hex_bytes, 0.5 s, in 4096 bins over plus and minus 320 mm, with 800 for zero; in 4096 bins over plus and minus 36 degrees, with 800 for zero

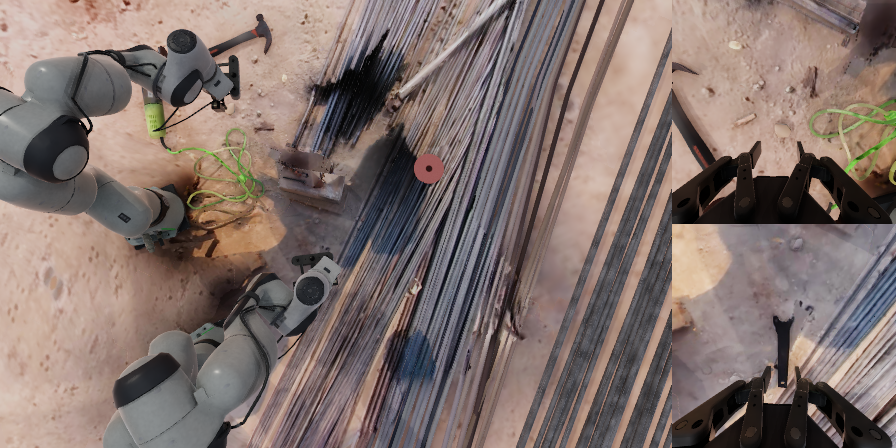R -54 1268 -99, 2 100 -1, 99 -2 13, 41. L -365 1225 505, -1 100 0, 6 0 -100, 60. Camera 1305, 1 100 7, 100 -1 0

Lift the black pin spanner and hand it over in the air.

80180983380080080089D8028018027FB7F880350B
